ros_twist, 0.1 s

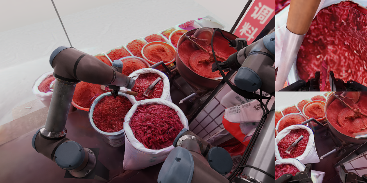R 396 -361 720, 43 6 -90, 6 -100 -4, 58. L 540 226 197, -29 11 -95, -89 33 31, 22. Camera -133 48 1297, 55 0 -84, 3 -100 3

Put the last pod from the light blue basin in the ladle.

right_twist: {linear: {x: 0.000, y: 0.000, z: 0.000}, angular: {x: 0.00, y: 0.00, z: 0.00}}
right_gripper: {position: 0.058}
left_twist: {linear: {x: -0.002, y: 0.003, z: -0.016}, angular: {x: 0.00, y: 0.00, z: 0.00}}
left_gripper: {position: 0.021}
